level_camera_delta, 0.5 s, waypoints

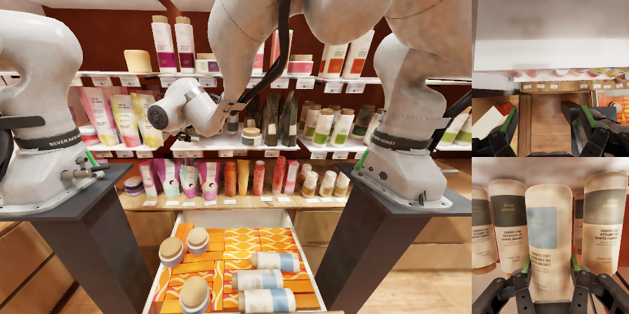R -167 178 786, 14 18 97, -99 0 14, 57. L -700 -105 547, 0 87 49, 100 -2 4, 91. Camera 851, 1 46 89, 100 -1 0

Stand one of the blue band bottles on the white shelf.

R494501533503497500460 L500500500500500500501
